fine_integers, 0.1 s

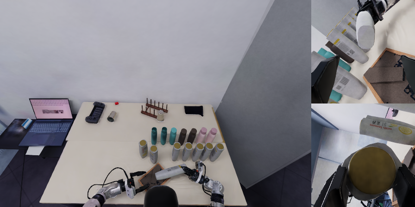R 272 -138 131, 48 86 20, 26 7 -96, 43. L 217 74 123, 25 -97 -2, -69 -16 -71, 76. Camera -43 44 1009, 69 -4 -72, -4 -100 2
27161,-13804,13070,-13805,2190,-5898,4313,21680,7443,12329,10020,-17521,19024,7556

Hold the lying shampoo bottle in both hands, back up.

27147,-13831,13075,-13772,2182,-5910,1519,21705,7461,12321,10015,-17516,19033,7636
